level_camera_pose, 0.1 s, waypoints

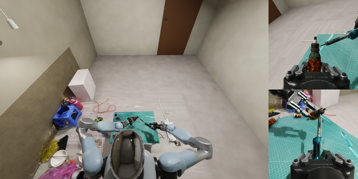R 153 1244 511, -73 57 37, 48 4 88, 29. L -16 1228 592, 59 56 59, 45 38 -81, 37. Camera 1360, -2 75 67, 100 2 0
R538811378427557537548504588029 L496807398559556559545538419037

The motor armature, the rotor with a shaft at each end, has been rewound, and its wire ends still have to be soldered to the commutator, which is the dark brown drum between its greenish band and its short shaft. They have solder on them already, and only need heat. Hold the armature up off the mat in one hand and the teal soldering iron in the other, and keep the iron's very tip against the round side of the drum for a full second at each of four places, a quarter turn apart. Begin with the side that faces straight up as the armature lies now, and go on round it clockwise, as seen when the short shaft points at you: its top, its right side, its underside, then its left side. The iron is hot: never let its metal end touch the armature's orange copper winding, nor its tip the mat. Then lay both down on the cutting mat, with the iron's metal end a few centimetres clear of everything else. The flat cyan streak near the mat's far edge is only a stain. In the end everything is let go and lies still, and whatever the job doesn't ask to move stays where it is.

R544813376427558538548504587000 L489809395556564552541532415000
